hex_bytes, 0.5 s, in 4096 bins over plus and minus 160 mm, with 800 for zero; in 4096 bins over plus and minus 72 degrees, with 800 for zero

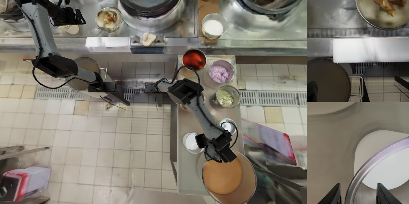R 238 769 -83, 0 99 -12, -96 -3 -26, 39. L -461 553 556, 2 89 45, 100 -2 -2, 98. Camera 870, -6 98 19, 100 6 0

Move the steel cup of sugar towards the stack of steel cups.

8447F38157FB806801B21800800800800800800000
